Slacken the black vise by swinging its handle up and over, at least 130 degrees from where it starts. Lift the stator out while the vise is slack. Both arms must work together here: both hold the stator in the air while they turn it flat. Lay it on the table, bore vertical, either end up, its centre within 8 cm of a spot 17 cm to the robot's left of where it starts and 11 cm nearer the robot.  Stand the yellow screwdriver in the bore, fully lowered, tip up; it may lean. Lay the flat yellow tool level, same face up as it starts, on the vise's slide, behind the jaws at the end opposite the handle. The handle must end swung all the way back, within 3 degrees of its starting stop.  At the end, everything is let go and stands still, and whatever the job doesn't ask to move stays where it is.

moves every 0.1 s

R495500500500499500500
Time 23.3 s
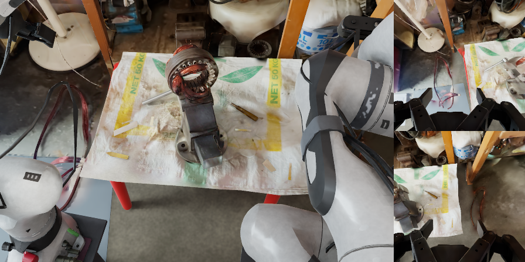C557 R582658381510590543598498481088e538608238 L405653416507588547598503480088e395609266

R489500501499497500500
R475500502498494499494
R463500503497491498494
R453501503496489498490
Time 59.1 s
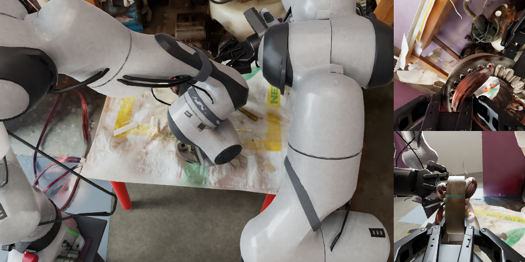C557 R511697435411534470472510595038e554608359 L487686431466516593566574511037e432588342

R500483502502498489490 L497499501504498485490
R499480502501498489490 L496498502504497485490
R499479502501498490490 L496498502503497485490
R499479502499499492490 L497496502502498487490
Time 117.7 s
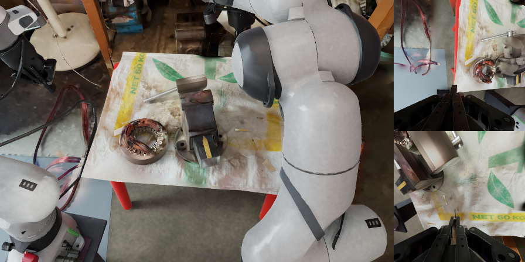C557 R535699444512595472527524593007e542600350 L405688409530595499595470498000e384590294

R469471444502485516492
R472478449502487515492
R472483452502488514492
R471486455502488513492
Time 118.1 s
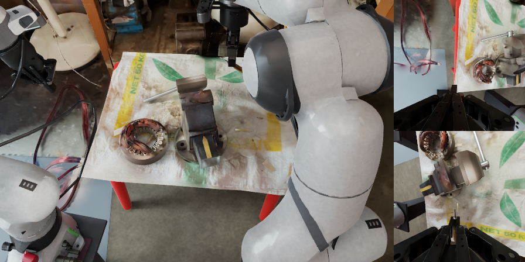C557 R524691433500596473509527596007e544592338 L405688409530595499595470498000e384590294

R470487456502488513492
R468488457502488513492
R467490457503488513492
R467491458503489513492
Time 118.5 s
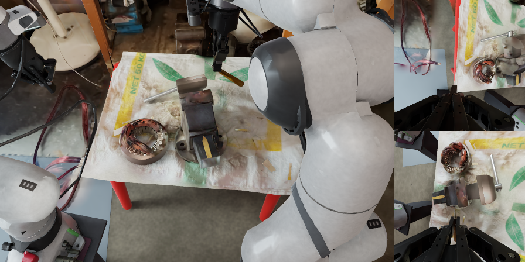C557 R513686424490595472493527596007e545588331 L405688409530595499595470498000e384590294

R467494459503489513492
R466496459502489513492
R466498460502489513492
R464501462502489513492
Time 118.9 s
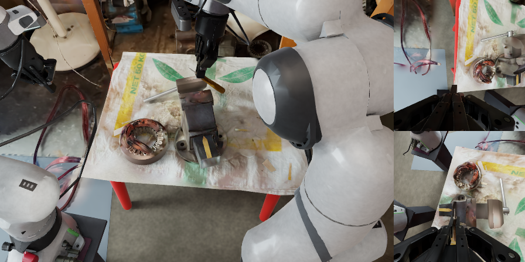C557 R501683415480593470477526594007e545585325 L405688409530595499595470498000e384590294

R463504463503489512492
R463505464503489512492
R462508465503489512492
R462510467502489512492
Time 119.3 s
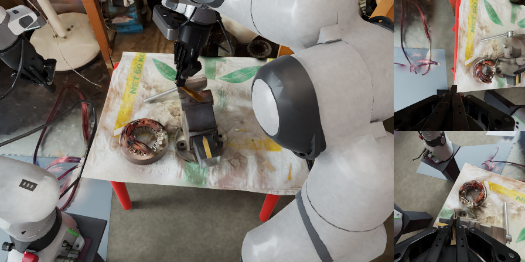C557 R487683407472590467462521590007e544585322 L405688409530595499595470498000e384590294

R463511469502489512492
R463515473502489512492
R463519476502489513492
R464522479502490512492
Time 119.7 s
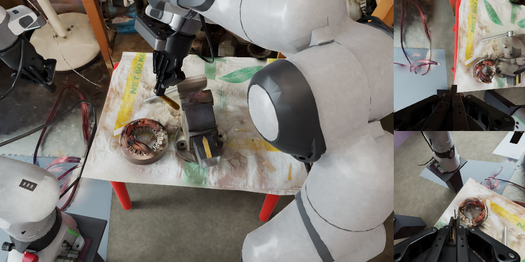C557 R474684401464585463448515584007e542585322 L405688409530595499595470498000e384590294

R464528485502490512492
R467531489501490511492
R471531492501491510492
R481525495501494507492
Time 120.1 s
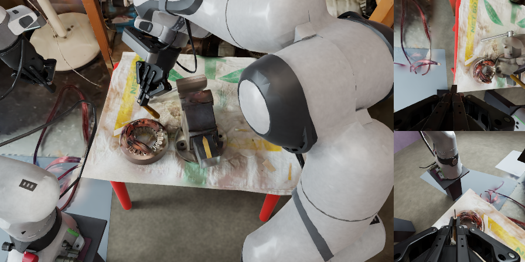C557 R464691398458581459438507578007e540587327 L405688409530595499595470498000e384590294

R484521499501495506492
R487517501501496505492
R487516501502496504492
R489516501502497503492
